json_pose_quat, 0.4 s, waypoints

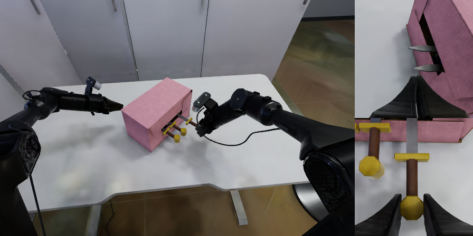R 390 -124 83, 34 39 -86, 74 -67 -1, 22. L 494 180 105, 34 -77 -55, -78 -55 29, 0. Camera -15 -10 607, 65 -5 -76, -7 -100 0
{"right": {"position": [0.390, -0.124, 0.083], "rotation": [0.113, -0.881, -0.390, -0.242], "gripper": 0.022}, "left": {"position": [0.494, 0.180, 0.105], "rotation": [0.327, 0.810, -0.342, 0.347], "gripper": 0.000}}

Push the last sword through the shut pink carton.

{"right": {"position": [0.393, -0.125, 0.081], "rotation": [0.109, -0.881, -0.389, -0.245], "gripper": 0.000}}
